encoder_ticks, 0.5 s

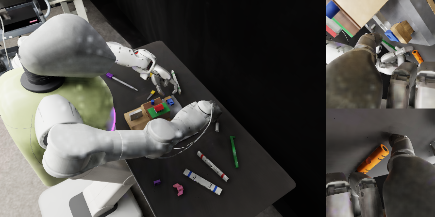R joints 68 -6 2 26 -86 4 -6, 637 -66 11, 8 35 -93, -97 24 0, 77, tips -51 -49 204, -50 -138 202, -20 -74 103, 1 -77 96, 20 -84 87. L joints 61 -42 10 67 -80 11 19, 499 91 83, -20 -73 -66, 98 -17 -12, 45, tips -49 66 202, -47 120 202, -20 74 102, 0 76 96, 18 82 86. Camera 68 -598 1023, 30 52 -80, 86 -50 0
2820,1981,2068,2346,1065,2096,1978,77,-51,-49,204,-50,-138,202,-20,-74,103,1,-77,96,20,-84,87,2739,1573,2163,2809,1137,2176,2265,45,-49,66,202,-47,120,202,-20,74,102,0,76,96,18,82,86

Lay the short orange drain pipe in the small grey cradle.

2822,1984,2068,2346,1066,2097,1976,19,-48,-57,204,-46,-130,202,-20,-74,103,1,-77,96,20,-84,87,2739,1573,2163,2809,1137,2176,2265,48,-49,66,202,-46,120,202,-20,74,102,0,76,96,18,82,86
